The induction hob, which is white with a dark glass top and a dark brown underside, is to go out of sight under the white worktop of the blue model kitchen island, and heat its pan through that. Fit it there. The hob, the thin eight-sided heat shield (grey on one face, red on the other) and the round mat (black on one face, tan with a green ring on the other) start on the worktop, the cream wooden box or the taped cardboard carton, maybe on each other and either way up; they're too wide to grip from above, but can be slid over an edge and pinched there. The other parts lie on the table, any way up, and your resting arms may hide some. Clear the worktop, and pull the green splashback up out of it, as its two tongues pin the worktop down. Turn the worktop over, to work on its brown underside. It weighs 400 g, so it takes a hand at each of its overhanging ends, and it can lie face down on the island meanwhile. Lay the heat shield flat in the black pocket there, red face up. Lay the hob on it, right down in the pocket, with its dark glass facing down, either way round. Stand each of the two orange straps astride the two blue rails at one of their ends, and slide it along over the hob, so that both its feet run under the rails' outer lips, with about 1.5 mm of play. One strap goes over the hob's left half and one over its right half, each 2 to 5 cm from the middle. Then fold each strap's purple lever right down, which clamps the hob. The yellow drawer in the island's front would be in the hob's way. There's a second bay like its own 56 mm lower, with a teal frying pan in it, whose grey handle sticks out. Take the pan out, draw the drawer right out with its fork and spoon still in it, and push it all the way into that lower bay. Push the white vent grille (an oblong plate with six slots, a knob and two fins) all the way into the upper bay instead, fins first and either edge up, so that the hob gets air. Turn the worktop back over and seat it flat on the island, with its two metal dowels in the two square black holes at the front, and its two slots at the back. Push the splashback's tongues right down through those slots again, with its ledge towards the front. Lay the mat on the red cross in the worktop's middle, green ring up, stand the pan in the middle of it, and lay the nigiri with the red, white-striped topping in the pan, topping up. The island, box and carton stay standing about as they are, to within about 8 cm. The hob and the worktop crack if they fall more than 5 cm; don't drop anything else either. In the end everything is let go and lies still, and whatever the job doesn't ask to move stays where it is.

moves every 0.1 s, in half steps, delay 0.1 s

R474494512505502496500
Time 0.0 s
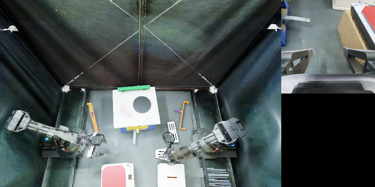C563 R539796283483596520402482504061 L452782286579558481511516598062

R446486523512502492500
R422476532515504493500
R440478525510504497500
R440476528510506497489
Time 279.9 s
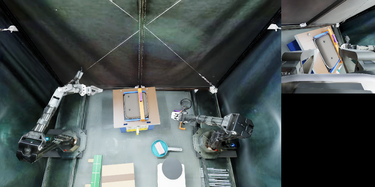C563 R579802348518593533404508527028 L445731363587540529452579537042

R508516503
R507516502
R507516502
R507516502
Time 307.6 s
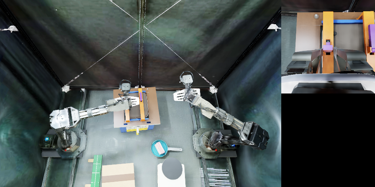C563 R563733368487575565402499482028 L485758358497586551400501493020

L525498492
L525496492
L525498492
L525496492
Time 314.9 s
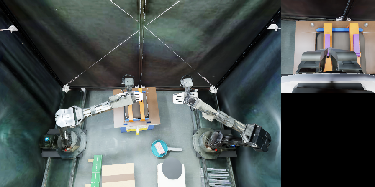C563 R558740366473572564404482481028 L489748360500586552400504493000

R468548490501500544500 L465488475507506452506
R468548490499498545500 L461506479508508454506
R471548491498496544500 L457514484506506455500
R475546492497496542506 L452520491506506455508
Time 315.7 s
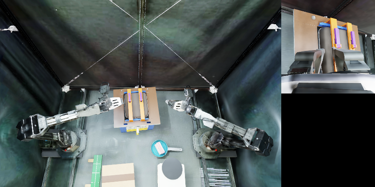C563 R548755361438550560427435479034 L475749354549567556418558503016

R485538495488490539500 L451532492505506456506
R489536496486486536500 L450534490503508458509
R490534495486484536500 L450536490503508458506
R495530497485482534506 L454538492500508457509
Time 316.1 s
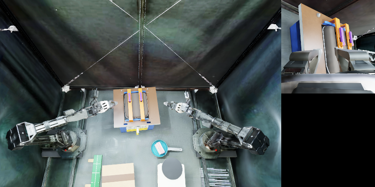C563 R545761360422537551449416482034 L465754352570547554440580508028

R495526497482482534506 L457540490499510459507
R497524497479482534500 L461542488496514459508
R499522498480482533500 L466546487495516460505
R500520497480482533500 L470546489490516461500
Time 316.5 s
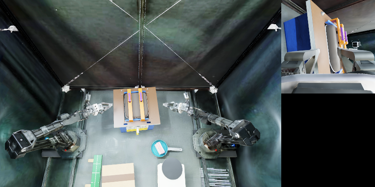C563 R543764359412526539466407487039 L458759350582529550462592510038

R502518499479482534500 L472544489489516462500
R499516498479480534500 L477540488486516462500
R495510504482482534500 L480536488485516461500
R484502509486486530500 L493528492487514464500
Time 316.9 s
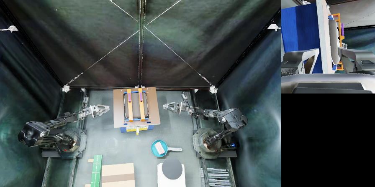C563 R543768357403511523488401498039 L454766348592509538488599506039

R478498511490488525500 L503520497488510471500
R479496510493492516500 L509514498492506481500
R482494507498496510500 L511506504497502490500
R484492506 L514504507
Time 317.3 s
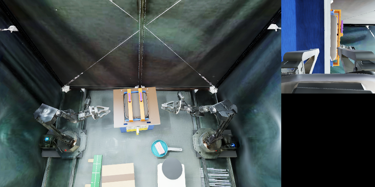C563 R540769358401503517498400504039 L454768347594498533501600501039

R485492507 L516502507
R487492509 L515502508
R487494509 L514502507
R487494509 L514502507
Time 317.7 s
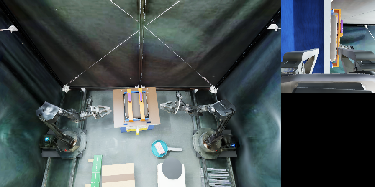C563 R538769359401502516499400504039 L456768348595497532503600501039

R488492508 L512504505
R492492507 L508502503
R497492505 L504504505
R499494508 L501504504
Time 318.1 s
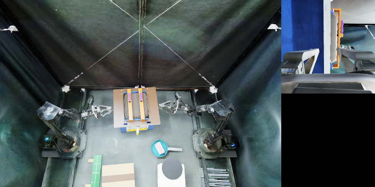C563 R536769359401502516499400504039 L458768348595497532503600501039

R499492508 L503504503
R501492507 L503502503
R500492506
R501492507
R500492506
R500492506
R500492506
R501492507
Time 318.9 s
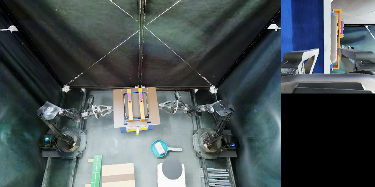C563 R536769359401502516499400504039 L458768349594497533503600501039

R501492507
R500494506
R500492506
R500494506
R500494503
R500494503
R500494503
R501494504
R501494504
R500494503
R500494503
R500494503
R500494503
R498494501
R485494505 L511500504
R477494507 L521500506
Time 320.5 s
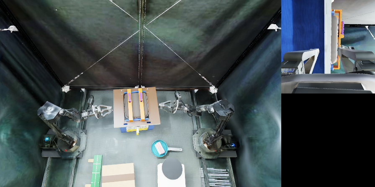C563 R536769359401501517499400504039 L458769349594497533502600501039

R471496506 L528500508
R478498505 L521500506
R484498506 L516500507
R485498507 L514500507
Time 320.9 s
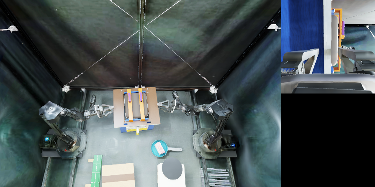C563 R532768360401501516499400503039 L462769350594497533502600502039

R485496507 L515502505
R485498505 L515502505
R485496505 L514502504
R488498505 L512500505
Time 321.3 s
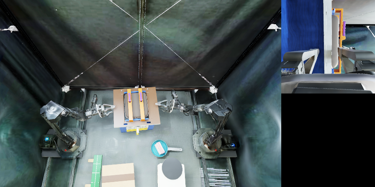C563 R529768360401501517499400503039 L464769351594497533502600502039

R491498505 L508500503
R495496504 L504500502
R498498504
R500496503
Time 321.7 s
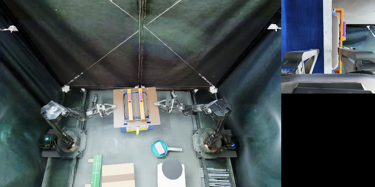C563 R528768361401501517499400503039 L465769351594497533502600502039

R500496503
R500496503
R500496503
R500496503
R500496503498502501477 L500500500500500500477
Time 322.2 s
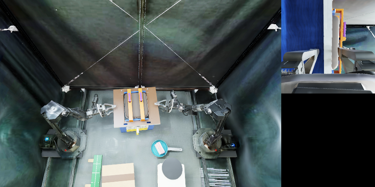C563 R528768361401501517499400503039 L465769352594498533502600501039

R498496501498502501477 L500500500500500500477
R500498500500500500469 L500500500500500500471
R499498498501500502481 L500500500500500500483
R499502498500500500486 L500498500502500499486
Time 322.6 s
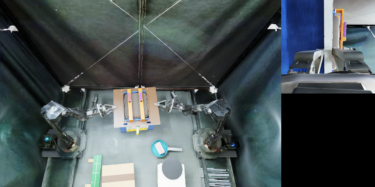C563 R528768361402501518500400504015 L466769352594498533502600501015

R500500497500500500486 L500498500502500499486
R500500500500500500486 L500498500500500500486
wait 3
R500476497503500500490 L500476500
R502454499 L500452500502500499490
R502436499520500502490 L500434500520500499490
R502426499538500504490 L500428497537500500490
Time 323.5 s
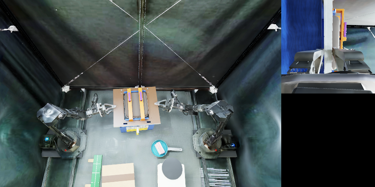C563 R528765361402501518499400504015 L465766352594499533501600501015

R500428497546498505490 L502430499548500501490
R500430500549500505490 L502432499551500501490
R501432502551500507490 L500432500551500501490
R503434500551500507490 L500434500551498501490
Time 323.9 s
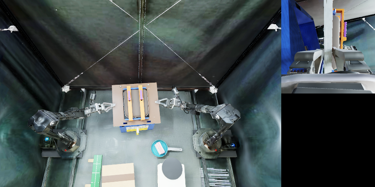C563 R528754360402495516501403476015 L465756351595492532498596529015

R501436502551500507490 L500436500550498500490
R502436499551500507490 L500438500550500500490
R501438502551500507490 L500438500550500500490
R501438502551500507490 L500440500550500500490
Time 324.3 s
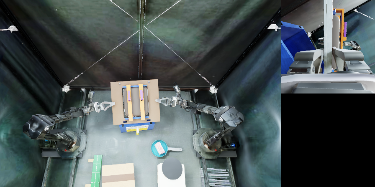C563 R528747359402489514503412453015 L465749351595487529496586551015

R501442502551500507490 L500442500550500500490
R501446502549500508490 L500444500550500500490
R501448502549500508490 L500448500550500500490
R503450500549500508490 L502448499550500500490
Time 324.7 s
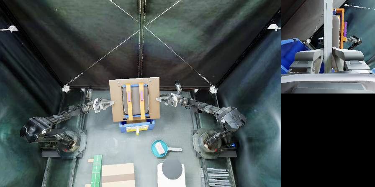C563 R528740359402483510506428430015 L465743351595482524494568573015

R503454500551500507490 L502454499550500500490
R500456500549500508490 L500456497550500500490
R500460500549500508490 L499460498550500500490
R500462500548500507490 L500462497547500499490
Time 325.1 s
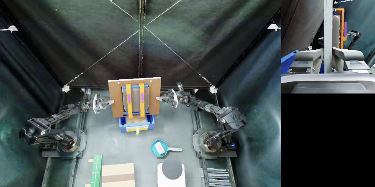C563 R528736359402479504507451413015 L465739351596479519492544589015

R500468500548498507490 L499468498547500499490
R501472502548498507490 L500472497547502499490
R501480502548500507490 L499476498547502499490
R501484504546500508490 L500482500547502499490
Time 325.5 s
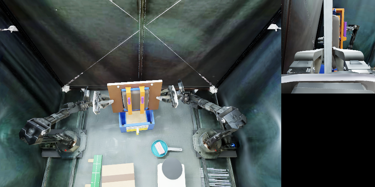C563 R528733358403476496509479403015 L465736351597477512492517598015

R501488504545500509490 L500486500547500499490
R501488504543500508490 L500488500545500501490
R501492504543500508490 L500490500545500501490
R501494507543500508490 L500494500545500501490
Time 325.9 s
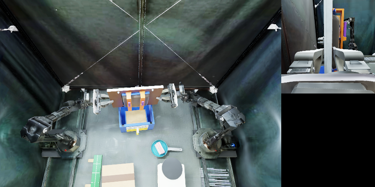C563 R528733358404476489510507401015 L465736352597477505492489599015

R501500507543500508490 L500498500545500501490
R501504504543500508490 L500502500544502499490
R501504504543500508490 L500502500544502499490
R501506504542500506490 L500504500544502499490
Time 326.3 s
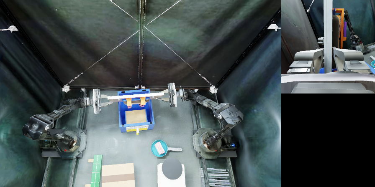C563 R528735358405477481510535407015 L465738353598479499493461592015

R501506504542498506490 L500504500545500501490
R501506504542498506490 L500506500544500502490
R501508504542500506490 L502506499544502502490
R501508504542500506490 L502508499543502500490
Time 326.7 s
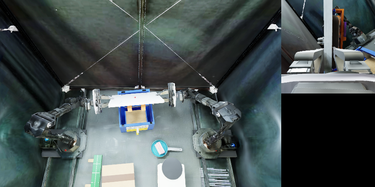C563 R528739358405481474509563423015 L465740353598484493495434575015

R501512504542500506490 L500512500543502500490
R500514506542500506490 L500512500543500500490
R500518506542500506490 L500516500543500500490
R501518504542500506490 L500518500544500502490
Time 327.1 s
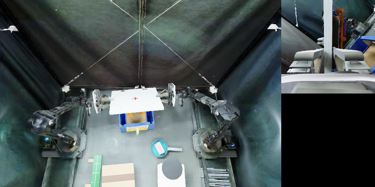C563 R528742359406485469507580440015 L465743354599488489496418556015

R500520506542500506490 L501520502544500502490
R500520506539500506490 L501518502538500502490
R501512507525500505490 L501512504525500502490
R501508507521500503490 L501510504521500500490
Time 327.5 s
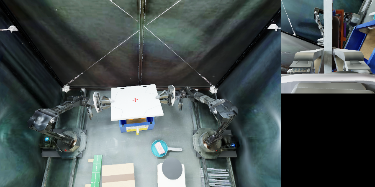C563 R528747359407491465505593463015 L465747354599494486499406533015

R500508506520502504490 L500508503521500500490
R500508506520502504490 L501508504520500499490
R500506506517502504490 L501506504517500498490
R500504506515502503490 L501506504516500500490
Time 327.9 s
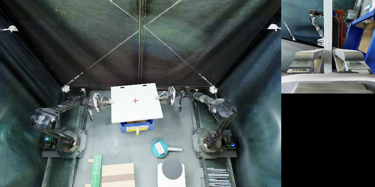C563 R528750359407494464503597476015 L465749354599497485500402520015

R500504506517502504490 L501506504518498500490
R501504507515502503490 L500504506516498500490
R500502506507502502490 L500502506507498499490
R500496506 L500498506
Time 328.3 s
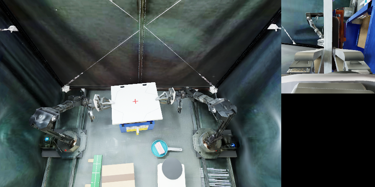C563 R528751359407497464502599486015 L465751354599500485501401510015

R500496506 L500496506
R500494506 L500496506
R500496506 L500496506
R500494506 L501496504
R500494506 L501496504
R500494506 L500494506
R500494506 L500494506
R500494506 L500494503
R500494506 L500494503
R500494506 L500494503
R500494506 L501496504
R500494506 L501496504
R501496504 L498496504
R500496503 L498496504
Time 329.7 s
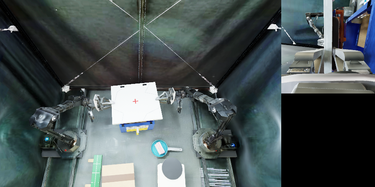C563 R528751360407497464502599487015 L465751354599500485501400510015

R500496503 L500496503
L500496503
L500496503
L500496503
L500496503
L500496503
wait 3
R500512497 L501510502500502500490
R500524494500502500490 L500524500
R501534492 L502532499
R501540489500504500490 L502536496498504501490
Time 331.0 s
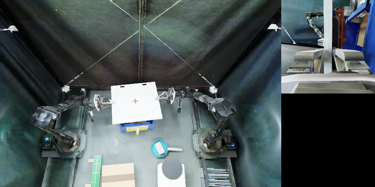C563 R528753360406497465501599486015 L465753355599499485501400510015

R502538490 L500536497
R501540492 L500536497
R500534497 L499530498500502500490
R498530501 L498526504
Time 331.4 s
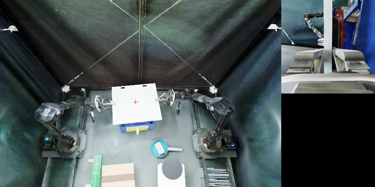C563 R528758361406496467501599486015 L465758356599499484501400509015

R500524500506498500490 L500522503504502502490
R500520500508498501490 L500516503510502502490
R500520494514498501490 L500518500513502502490
R501522492517498501490 L500520494515502503490
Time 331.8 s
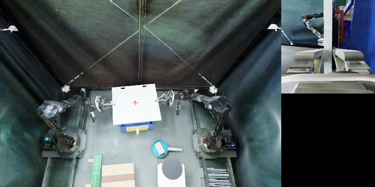C563 R528762361406497467500599489015 L465762357599500483501400507015

R501526492514498501490 L502524493513500502490
R501530489508498501490 L502526493508500503490
R502534487 L501530492
R501534486 L502530490
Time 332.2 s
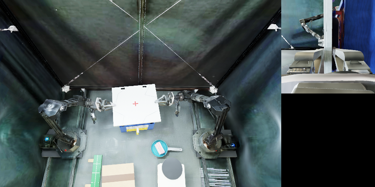C563 R528765361406498466499600497015 L465764356598502483502400499015

R501526486 L502524490
R502522487 L501522489
R501522486 L502520490
R501522486 L501520489
